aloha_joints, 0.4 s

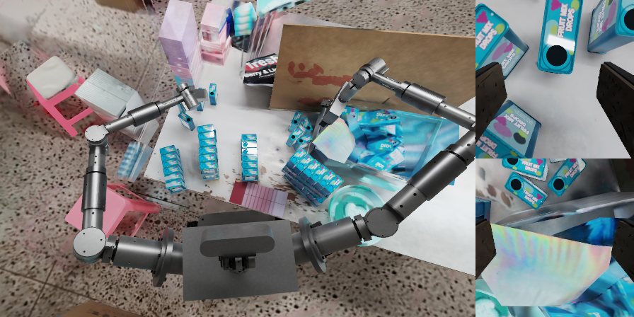R joints 2 23 -8 -95 112 66 -19, 479 -427 287, 3 5 -100, 80 -60 0, 78. L joints 9 77 -9 -60 -73 59 -62, 690 159 146, 36 -3 -93, -4 -100 2, 61. Camera -4 -3 1340, 29 -2 -96, -8 -100 0
[0.158, 1.339, -0.155, -1.042, -1.282, 1.021, -1.085, 0.78, 0.039, 0.397, -0.139, -1.650, 1.948, 1.152, -0.330, 1.00]

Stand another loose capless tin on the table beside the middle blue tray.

[0.319, 1.052, -0.487, -1.336, -1.217, 1.342, -1.162, 0.77, 0.042, 0.397, -0.137, -1.645, 1.947, 1.152, -0.333, 1.00]
